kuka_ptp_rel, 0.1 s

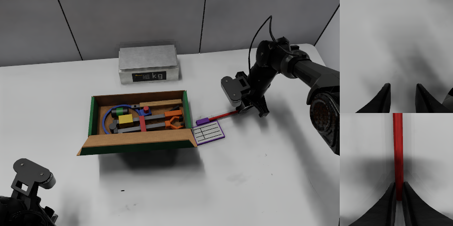R joints 0 129 -95 11 60 -107, 433 -259 17, -3 18 -98, 97 23 1, 7. L joints -13 67 -20 -5 35 16, 171 235 72, 19 -12 -97, -51 -86 1, 24. Camera 12 -8 677, 54 -6 -84, -10 -99 0

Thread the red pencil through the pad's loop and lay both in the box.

R: PTP_REL {A1 0.62, A2 -0.16, A3 0.34, A4 0.00, A5 -0.28, A6 0.59}
R: GRIP(0.0)
L: GRIP(24.7)
